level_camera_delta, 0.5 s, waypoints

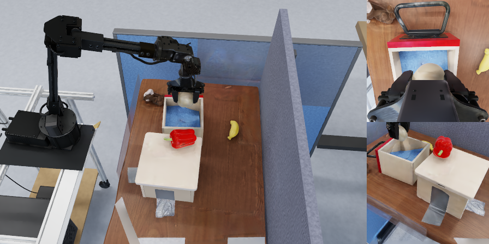R 1 706 600, -1 100 1, 100 1 -5, 45. Camera 834, -1 81 59, 100 1 0

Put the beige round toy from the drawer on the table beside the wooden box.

R501458487500507500455
